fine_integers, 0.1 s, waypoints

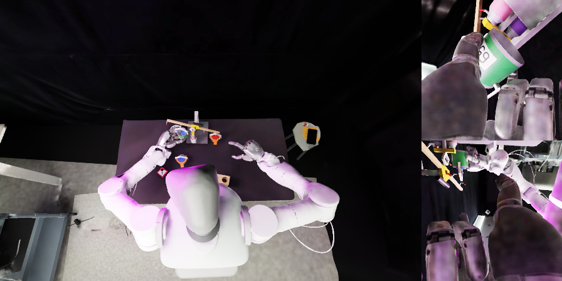R 384 -169 242, 27 81 -52, -67 -22 -71, 77, tips -52 -56 196, -50 -149 200, -24 -81 96, -2 -80 90, 17 -88 80. L 520 135 149, 25 -94 -24, 97 26 2, 56, tips -48 66 189, -49 141 195, -24 86 93, -4 87 86, 15 92 76. Camera 41 -14 1267, 36 -2 -93, -3 -100 2
38373,-16878,24228,-18951,9431,1611,7707,-5239,-5594,19577,-5015,-14934,20017,-2358,-8089,9618,-189,-8029,8958,1700,-8760,8039,52036,13539,14870,11749,15072,-8961,5642,-4784,6573,18875,-4935,14084,19476,-2414,8646,9316,-449,8670,8600,1461,9185,7589

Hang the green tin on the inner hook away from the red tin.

38401,-16802,24274,-18956,9391,1630,7924,-5238,-5604,19578,-5009,-14919,20019,-2356,-8085,9623,-193,-8036,8950,1695,-8768,8032,54035,13493,14562,11795,15054,-8961,1384,-4809,6511,18877,-4910,14024,19477,-2415,8646,9315,-443,8662,8612,1461,9185,7589
